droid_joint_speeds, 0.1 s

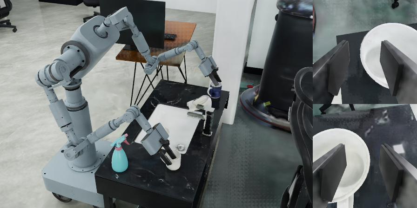R joints 159 -78 -95 -103 6 91 15, 589 -353 77, 64 -9 -76, -15 -99 -1, 41. L joints -150 -78 100 -106 -15 85 -4, 662 444 90, 61 -11 -79, -18 -98 0, 39. Camera 922 -1472 1206, -28 78 -56, 94 34 0

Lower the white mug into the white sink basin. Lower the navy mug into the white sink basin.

[-0.02, 0.01, 0.01, 0.04, 0.01, -0.04, 0.00, 0.54, 0.02, 0.01, -0.02, 0.04, -0.02, -0.03, 0.02, 0.55]
